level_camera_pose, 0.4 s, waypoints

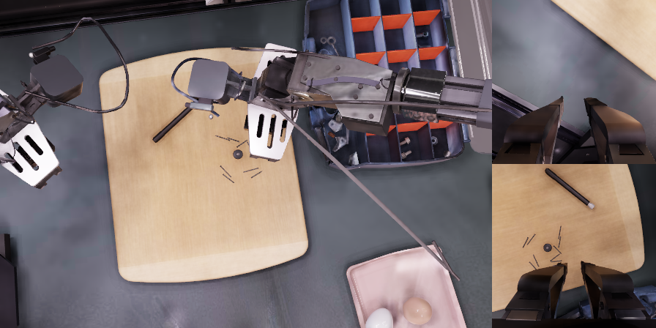R 15 801 196, -27 96 4, 15 -1 99, 16. L -290 765 142, 0 100 0, 68 0 -73, 21. Camera 888, 0 99 16, 100 0 0
R504700299473596504515499599016 L427691285500600500568500427021

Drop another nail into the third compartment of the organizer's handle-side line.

R491703294472596508521498598017 L427691285499600500568500427022
